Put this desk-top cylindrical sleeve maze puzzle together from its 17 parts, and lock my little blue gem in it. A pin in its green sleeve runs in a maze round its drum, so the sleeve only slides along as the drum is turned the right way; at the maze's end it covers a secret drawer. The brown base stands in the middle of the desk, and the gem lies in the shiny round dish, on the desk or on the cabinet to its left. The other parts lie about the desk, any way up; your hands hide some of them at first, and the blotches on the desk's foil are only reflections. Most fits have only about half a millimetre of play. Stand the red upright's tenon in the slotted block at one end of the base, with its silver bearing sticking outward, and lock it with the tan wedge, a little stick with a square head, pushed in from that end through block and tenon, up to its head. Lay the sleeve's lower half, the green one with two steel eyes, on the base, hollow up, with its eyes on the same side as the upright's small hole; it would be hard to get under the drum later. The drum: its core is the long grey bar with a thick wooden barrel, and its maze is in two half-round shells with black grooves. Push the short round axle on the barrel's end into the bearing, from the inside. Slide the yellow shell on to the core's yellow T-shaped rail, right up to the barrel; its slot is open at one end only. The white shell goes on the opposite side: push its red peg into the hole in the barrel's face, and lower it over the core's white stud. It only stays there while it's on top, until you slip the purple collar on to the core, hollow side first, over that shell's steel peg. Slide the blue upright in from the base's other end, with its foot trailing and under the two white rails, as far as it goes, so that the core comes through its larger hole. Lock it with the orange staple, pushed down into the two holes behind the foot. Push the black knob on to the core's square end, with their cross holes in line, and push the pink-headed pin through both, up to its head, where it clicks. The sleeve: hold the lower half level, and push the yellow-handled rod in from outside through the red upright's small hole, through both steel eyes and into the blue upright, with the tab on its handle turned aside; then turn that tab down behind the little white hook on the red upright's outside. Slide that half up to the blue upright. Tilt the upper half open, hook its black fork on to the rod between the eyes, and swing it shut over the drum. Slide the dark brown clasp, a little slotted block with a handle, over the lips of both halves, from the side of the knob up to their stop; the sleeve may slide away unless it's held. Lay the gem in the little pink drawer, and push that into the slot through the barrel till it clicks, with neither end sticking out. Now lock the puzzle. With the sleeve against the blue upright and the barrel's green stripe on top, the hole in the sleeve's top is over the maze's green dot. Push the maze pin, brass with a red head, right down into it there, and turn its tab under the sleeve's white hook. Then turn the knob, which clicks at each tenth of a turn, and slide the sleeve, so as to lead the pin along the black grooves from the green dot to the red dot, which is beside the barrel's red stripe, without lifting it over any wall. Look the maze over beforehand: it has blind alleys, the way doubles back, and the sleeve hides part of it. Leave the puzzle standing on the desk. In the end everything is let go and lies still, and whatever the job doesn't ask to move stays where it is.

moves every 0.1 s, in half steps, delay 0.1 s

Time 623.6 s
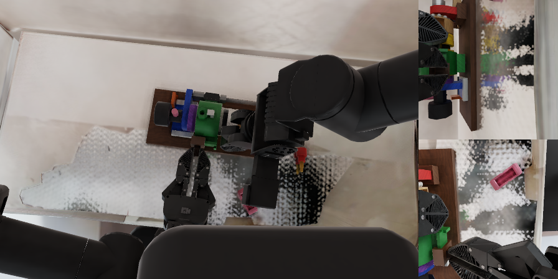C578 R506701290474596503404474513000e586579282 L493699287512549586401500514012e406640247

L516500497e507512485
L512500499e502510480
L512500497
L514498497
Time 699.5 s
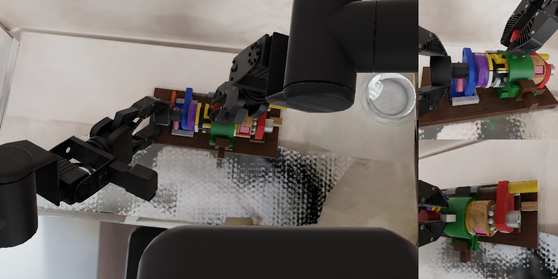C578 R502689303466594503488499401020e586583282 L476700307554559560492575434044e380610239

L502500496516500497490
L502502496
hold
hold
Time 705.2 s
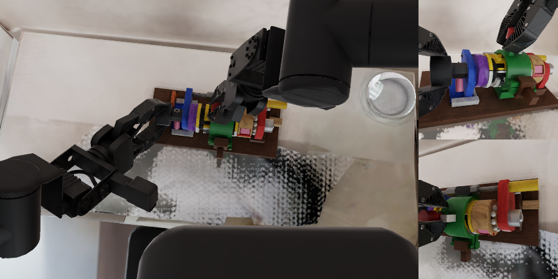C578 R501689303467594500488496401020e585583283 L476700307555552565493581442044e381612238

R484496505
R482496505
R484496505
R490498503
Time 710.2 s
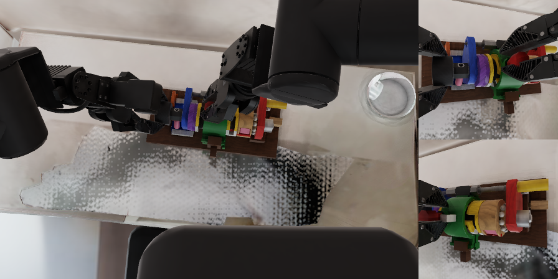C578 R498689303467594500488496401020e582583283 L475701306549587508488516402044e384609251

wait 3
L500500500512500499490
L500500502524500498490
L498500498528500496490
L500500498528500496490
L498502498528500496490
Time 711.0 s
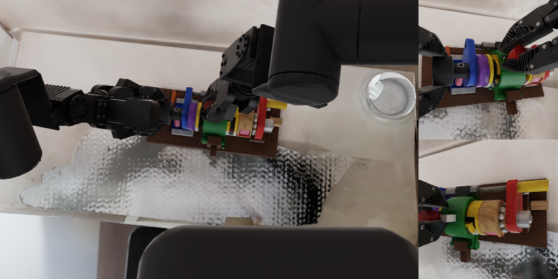C578 R498689303467594500488496401020e582583283 L475701306550584522488532406044e382608247

L500500498526500496490
L498500498526500496490
L498500498528500496490
L498500498528500496490
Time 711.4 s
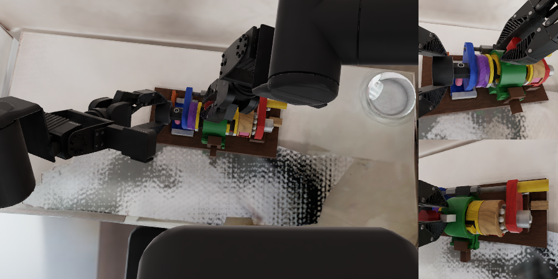C578 R498689303467594500488496401020e582583283 L475700307553576538490551414044e380607243

L500500498528500496490
L500500498528500496490
L500500496526500496490
L500500498526500496490
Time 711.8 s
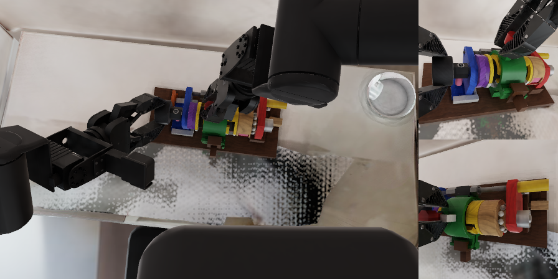C578 R498689303466594500488496401020e582583283 L475700307554565553491568427044e380608240

L502500498528500496490
L502500498528500496490
L502500498528500496490
L502500498528500496490
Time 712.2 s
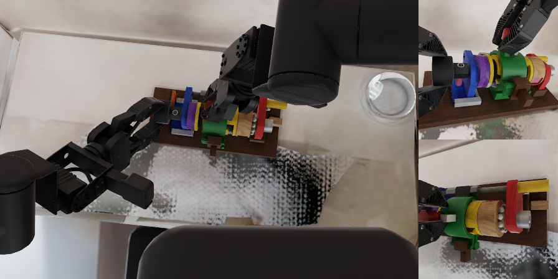C578 R498689303466594500488496401020e582583283 L475700307556549567493583444044e381611238

L502500498528500496490
L502500498526500496490
L502500498526500496490
L502500498528500496490
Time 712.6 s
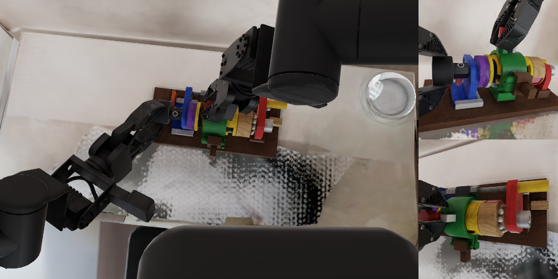C578 R498689303466594500488496401020e582583283 L475700308556536574495591460044e383616237

L502500498528500496490
L502500498528500496490
L502498498528500496490
L502500498516500497490
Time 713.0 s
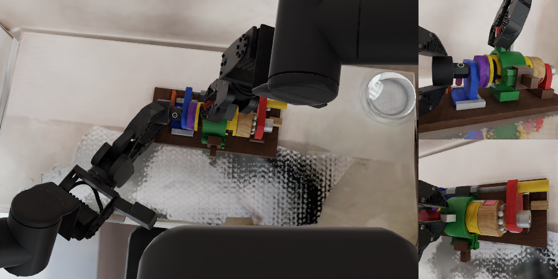C578 R498689303466594500488496401020e582583283 L475699308557516581498598482044e386623236

hold
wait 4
R502502500
R506502500
R512502499
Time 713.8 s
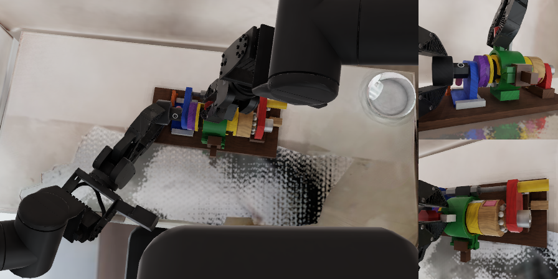C578 R499689303466594500488496401020e582583283 L475699307557514581499599484044e387625236

R516502499
R514500499
R512500499
R514502499
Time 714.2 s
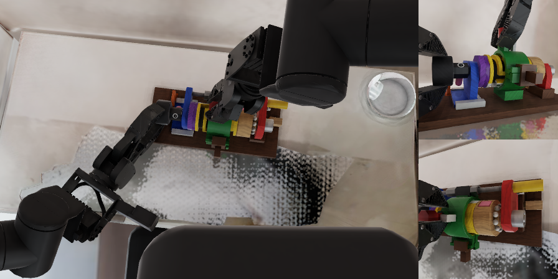C578 R501689303466594500487496401020e584583283 L475699307557514581499599484044e387625236

R516502499
R514502499
R514502499
R514502499
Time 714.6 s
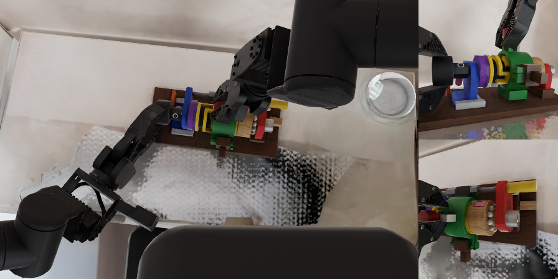C578 R503689303466594500488496401020e586583282 L475699307557514581499599484044e387625236

R516502497
R514500499
R508500499
hold
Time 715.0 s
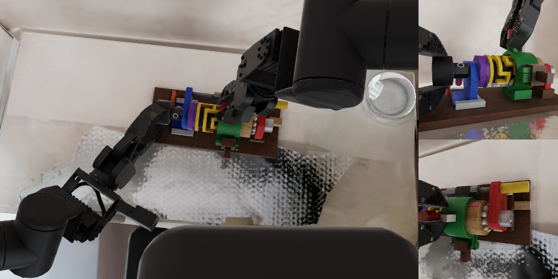C578 R505689303466594500487496401020e588582281 L475699307557514581499599484044e387624236

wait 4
L500500500490500503490
L500500500478500504490
L498498502472500504490
L498498502472500504490
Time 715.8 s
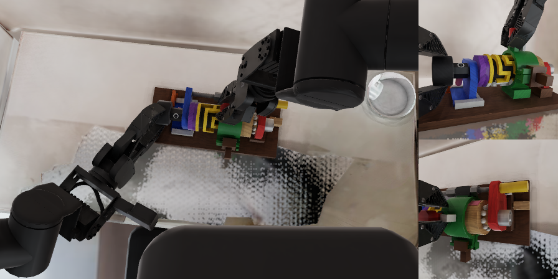C578 R505689303466594500487496401020e588582281 L475700307557523579497596474044e385621236

L498498502472500504490
L500498502472500504490
L500498502472500504490
L498500502472500502490
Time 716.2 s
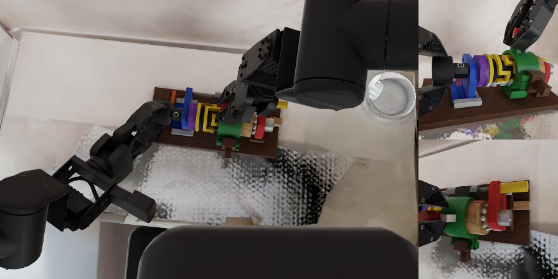C578 R505689303466594500487496401020e588582281 L475700307556541572494589454044e382615237

L498500502472500502490
L498500502472500504490
L498498502471500506490
L498500502471500506490
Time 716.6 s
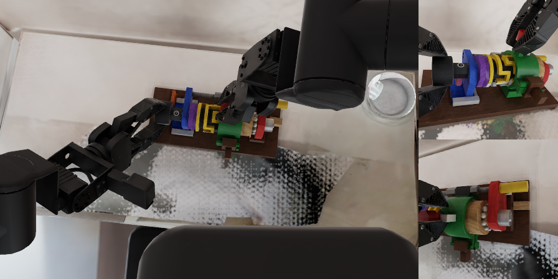C578 R505689303466594500487496401020e588582281 L475700307555556562492577437044e380610238

L498500502472500504490
L498500502472500504490
L498500500472500504490
L498500500472500504490
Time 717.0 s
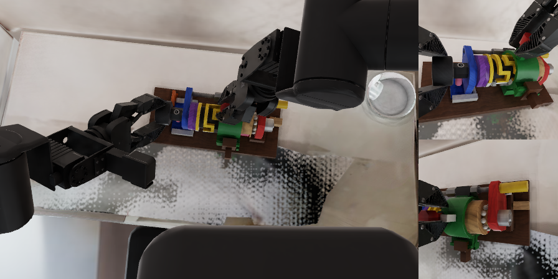C578 R505689303466594500487496401020e588582281 L475700307554569549490563423044e380607240

L498500500472500504490
L498500502472500504490
L498500502472500504490
L498500502472498504490
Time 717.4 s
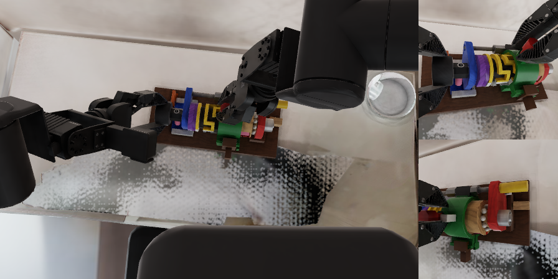C578 R505689303466594500487496401020e588582281 L475700306552579533488545412044e381607244

L498500502471498506490
L498502502471500506490
L498502502470500504490
L498502500470500504490
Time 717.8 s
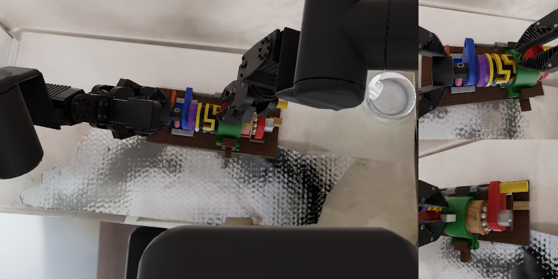C578 R505689303466594500487496401020e588582281 L475700306549585517487526404044e383608248

L498502500484500503490
hold
hold
hold
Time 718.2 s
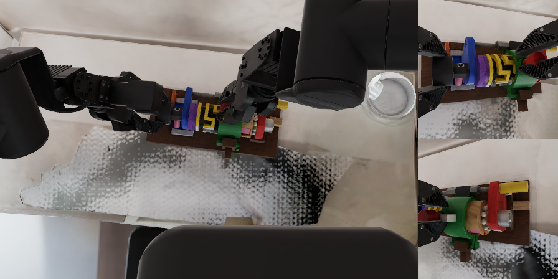C578 R506689303466594500488496401020e589582281 L475700306548587508487516402044e385610251

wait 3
R502502500
hold
R508502499
R512502499
R514502499
R514500499
R516500499
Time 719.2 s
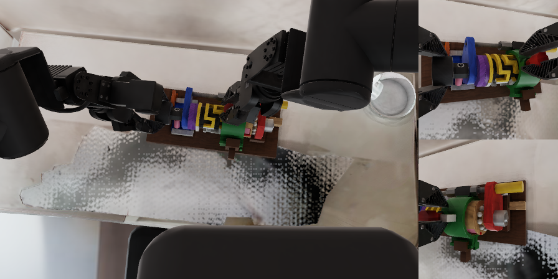C578 R507689302466594500488496401020e590582281 L475701306548587508487516402044e385610251

R516502499
R508502499
hold
hold
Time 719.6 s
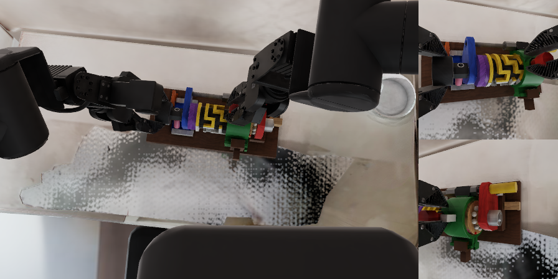C578 R509689302466594500488496401020e592582280 L475701306548587508487516402044e385610251

hold
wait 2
L500500500498498500536
L500500500498498500536
L500498502500500500532
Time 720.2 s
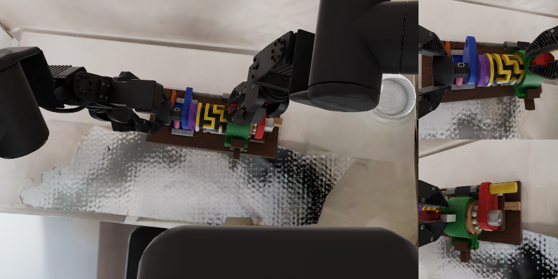C578 R509689302466594500488496401020e592582280 L475701306548587508488515402054e385610251

L504496502502502498516
L504496502502502498505
L504496504
L504494504
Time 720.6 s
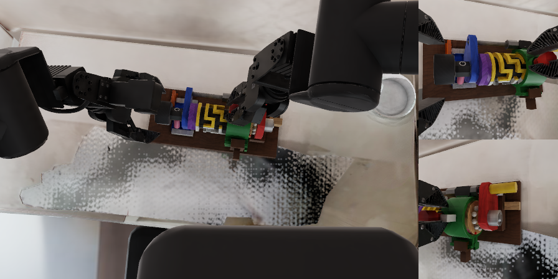C578 R509689302466594500487496401020e592582280 L474701306548588507488515402078e384609251

L504494502
L506494502
L506494504516500497500
L506494506533500495500
L504498494535502493500
L505498490535502493500
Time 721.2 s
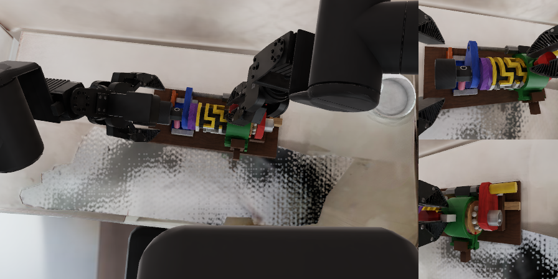C578 R509689302466594500487496401020e592582280 L474701307550584523489533406078e382608247

L505498492535500495500
L507498493533502495500
L507496493533502495500
L504496494535502495500
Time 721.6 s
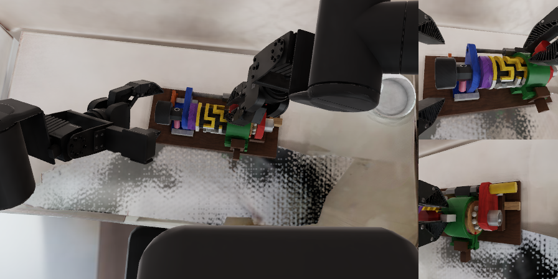C578 R509689302466594500487496401020e592582280 L474701308552575541490553416078e380607242

L507498491535502493500
L507500493533500493500
L503502492533500495500
L506498494535502495500
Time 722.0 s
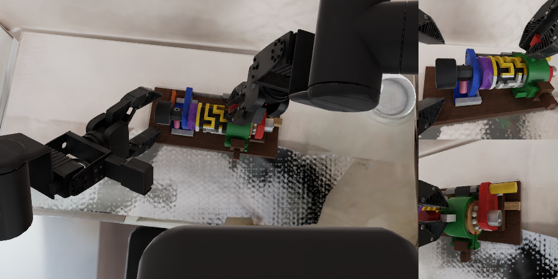C578 R509689302466594500487496401020e592582280 L474700308554560559492573432078e380608239

L504500494518502497460
L504502494504500498460
L504494502502500498460
L506492502502500498460
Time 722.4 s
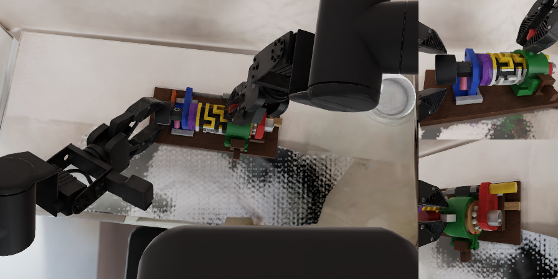C578 R509689302466594500487496401020e592582280 L474701307555552565493581441048e380611238

L506496500500502498460
L506496500500502498460
L506496500500500498460
L506494500
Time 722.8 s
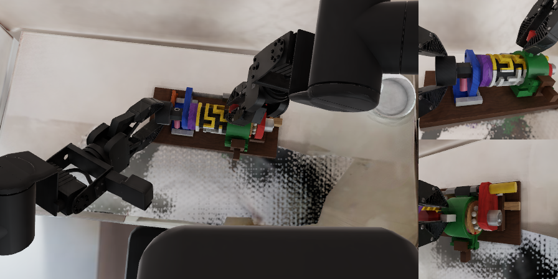C578 R509689302466594500487496401020e592582280 L474701307555552565493581441044e380611238

L506494500
L506496500
L506496500
L506494500
L506494500
L506496500
L506496500
L506494500
L506496498488502501490
R498498500 L506496498476502502490
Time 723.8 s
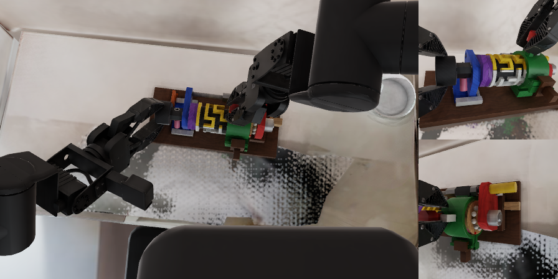C578 R509689302466594500487496401020e592582280 L474701307555553564493580440044e380610238

L506496500472500502490
L506496500472500502490
L506496500472500502490
L506496500472502502490
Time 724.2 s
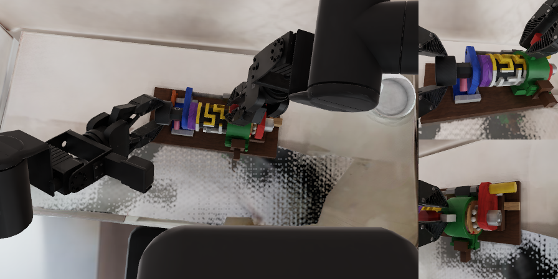C578 R510689302467594500488496401020e592582280 L474701307553566552491566426044e380608240

L506496500472502502490
L506496500472500502490
L506496500474500502490
L506496500474500502490
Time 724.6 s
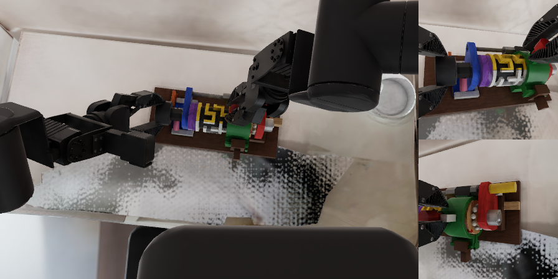C578 R510689302467594500487496401020e592582280 L474701307552577537490549413044e380607243

L506496500472500502490
L506496500472502502490
L506496500472502502490
L506496500472500502490
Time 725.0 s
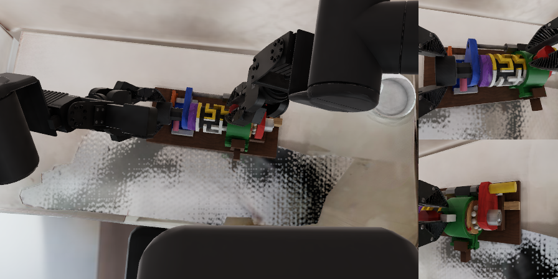C578 R510689302467594500487496401020e592582280 L474701306550584520488530405044e382608247

L506496500474500502490
L506498500474500502490
L506498500472500502490
L506498500472502504490
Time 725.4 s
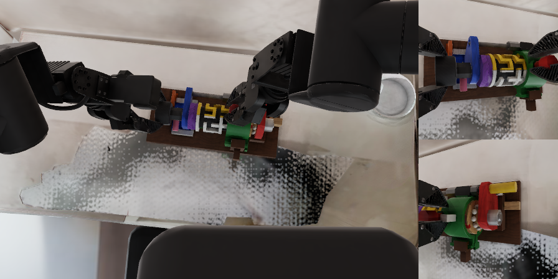C578 R509689302467594500487496401020e592582280 L474701306548588503488510401044e386610253

L506498500472502504490
L506498500472500502490
L506498500472500502490
L506498500474500502490
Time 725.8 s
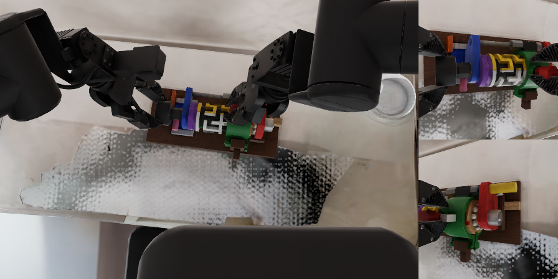C578 R509689302467594500487496401020e592582280 L474701305545588484488488401044e391613260

L506498500474500502490
L506498500474500502490
L506498500484500501490
L506500500
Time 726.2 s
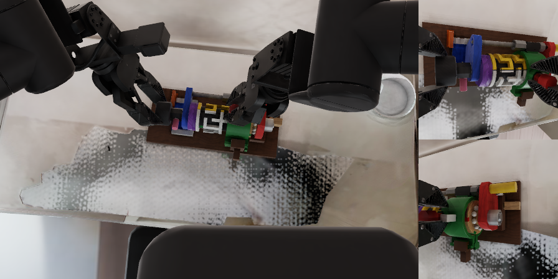C578 R509689302467594500487496401020e592582280 L474701305544584468489470405044e396615265

L506500500
L506498500
L506498500
L506500500
L506500500
L506498500
R500500500500500500521 L506498502
R500500500500500500521 L506496504
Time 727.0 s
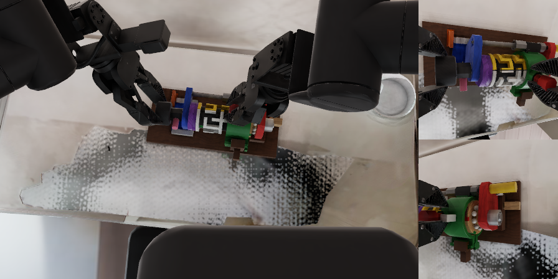C578 R509689302467594500487496401020e592582280 L474701305543584467489468406044e397615266

R500502500500500500519 L506496504
R502502500500500500508 L504494506
R502472498 L506494506
R502442496 L506496506
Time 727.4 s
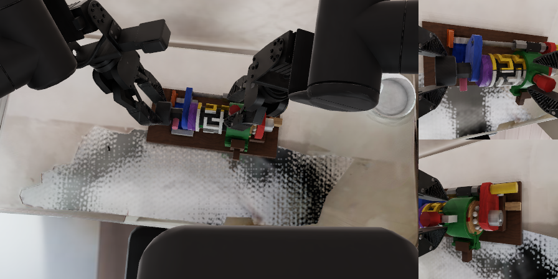C578 R509688302466594500487496401039e592581280 L474701305543584466489468406044e397615266

R500444500 L506496506
R492476475511500487500 L506494504
R486502445518502475500 L506494504
R474514424520496474461 L506496506
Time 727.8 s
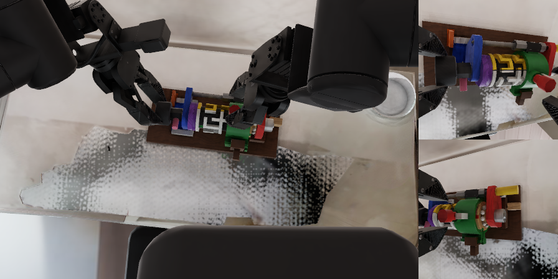C578 R509681300473596507485503401040e590576280 L474701305543583466489467406044e397615267

R476522424518498473461 L506496506
R478522422501496486469 L504496506
R479540410493494489482 L505496508
R477556390493494485482e426536516 L505496508
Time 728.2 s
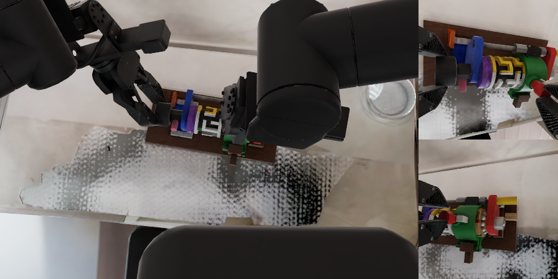C578 R508681299488596526484524404019e579576284 L474701304543583465489467406044e397615266

R480550398487494491482 L505496508
R500500500500500500490 L500500500500500500490
R500500500500500500490
R491506483
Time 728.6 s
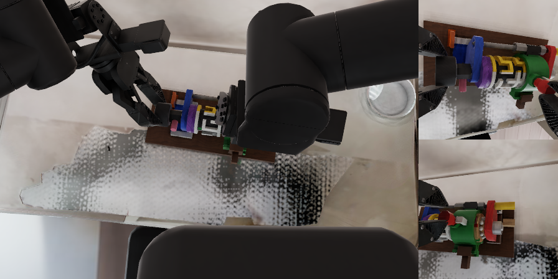C578 R508680300491595531484530406020e577576285 L474701304543583465489467406044e397615266

R495502490
R496500494
R496500494
R496500494
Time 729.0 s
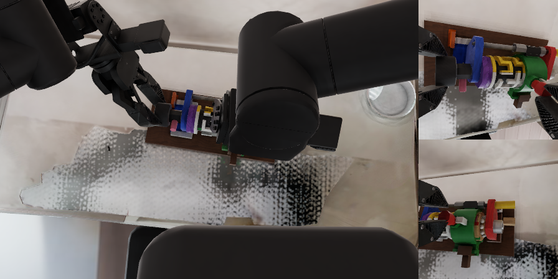C578 R508681299492594532484531406020e575577285 L474701304543583465489466406044e397615266

R496500494498500500532
R496500494498500500532
R498500496500498500527
R502502500500500500511
hold
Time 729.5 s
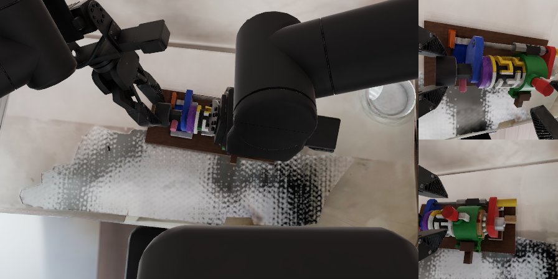C578 R507681298492595531484530406050e574577285 L474701304543583465489467406044e397615266

hold
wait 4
R502490498
R502478496
R500466498
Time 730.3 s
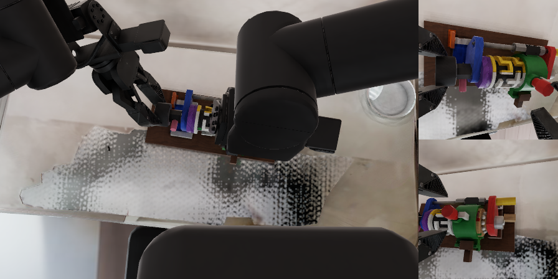C578 R507680297492595530484529406050e575576285 L474701304543583465489467406044e397615266

R500466500
R500478502
R500490502
Re504508500
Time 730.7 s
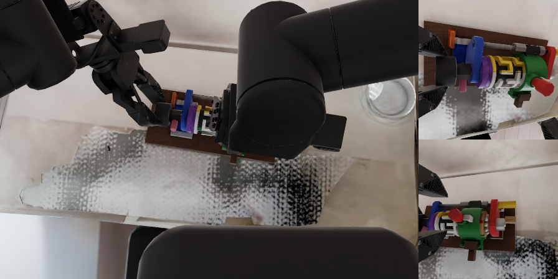C578 R507675297492595531483529406050e575573285 L474701304543583465489467406044e397615266

Re504508500
hold
hold
hold
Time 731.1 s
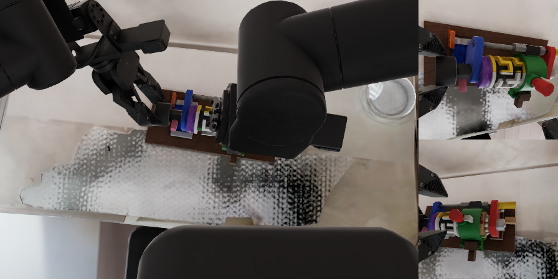C578 R507675297492595531484530406050e575574285 L474701304543583465489467406044e397615266

R488504471492498499470
R476510444486498499470
R478508454488498499477
R485524463492498499492
